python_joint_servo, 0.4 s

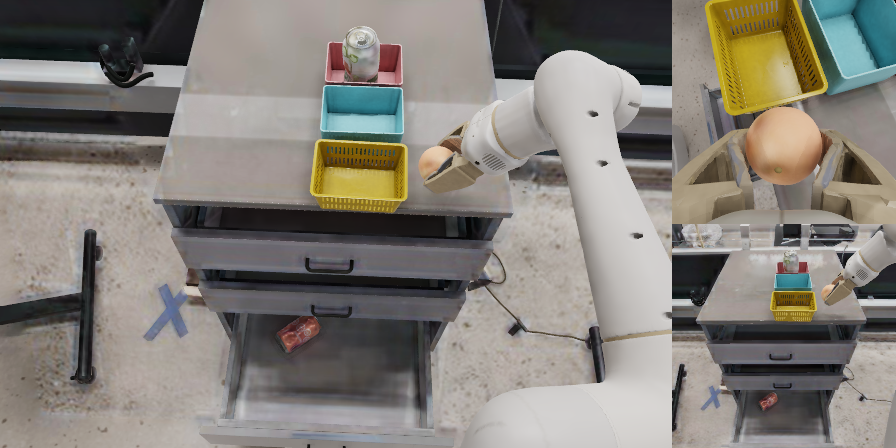R joints -5 36 17 42 19 86 -63, 654 -169 944, 21 52 -83, 95 -32 4, 52. Camera 144 -20 1627, 51 1 -86, 2 -100 0
arm.servo_j([-0.082, 0.621, 0.295, 0.732, 0.323, 1.504, -1.100])
arm.gripper.move(0.052)

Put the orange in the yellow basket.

arm.servo_j([0.178, 0.425, 0.155, 0.861, 0.136, 1.458, -0.445])
arm.gripper.move(0.012)
